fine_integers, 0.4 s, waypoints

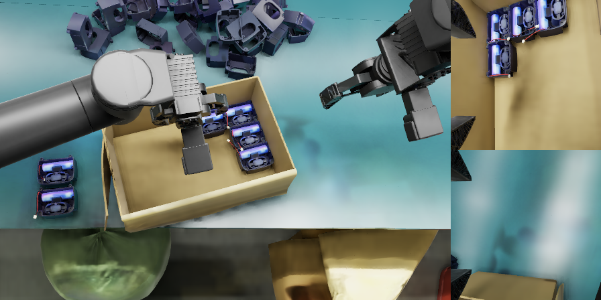R 531 -304 192, 20 5 -98, -28 96 0, 107. L 522 1 126, 32 -5 -95, -19 98 -11, 100. Camera 144 -7 850, 38 -8 -92, -1 -100 8
53116,-30401,19160,-4181,29078,372,10735,52205,146,12644,-2953,28100,-1193,9968

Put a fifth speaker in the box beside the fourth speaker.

53131,-30393,19177,-4178,29078,373,10799,49161,10581,17315,-2394,28758,-473,9970
